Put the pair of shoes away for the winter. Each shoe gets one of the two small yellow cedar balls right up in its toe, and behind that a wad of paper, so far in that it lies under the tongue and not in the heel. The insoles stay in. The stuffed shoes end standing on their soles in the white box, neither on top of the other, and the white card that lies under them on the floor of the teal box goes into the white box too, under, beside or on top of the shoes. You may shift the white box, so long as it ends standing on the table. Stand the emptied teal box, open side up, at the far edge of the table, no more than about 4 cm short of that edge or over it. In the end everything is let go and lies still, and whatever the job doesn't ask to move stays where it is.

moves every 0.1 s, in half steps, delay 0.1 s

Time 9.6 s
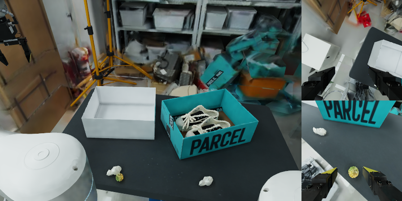C540 R620698335478588542588500548060e633570215 L355607442503600501596497527085e364581329

R503500495
R507500496
R509498496e502486510
R512498497e503484514
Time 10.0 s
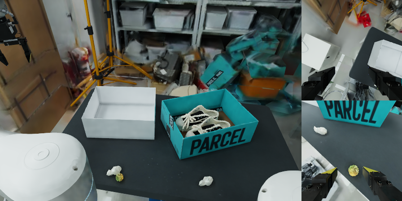C540 R621698334477588542588500548060e633569216 L355607442503600501596497527085e364581329

R505500497
R502500498
R505498497
R505498497
